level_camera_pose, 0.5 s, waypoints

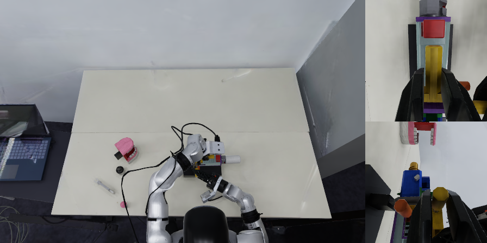R 42 1002 279, -86 8 50, -9 -100 0, 14. L 86 998 341, 31 95 0, 0 -1 -100, 16. Camera 1138, -1 89 45, 100 1 0
R510750320414508550491400500014 L522749335531595500500499400016

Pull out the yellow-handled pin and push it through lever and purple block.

R511750323414508550491400500000 L521749335531595500500499400000
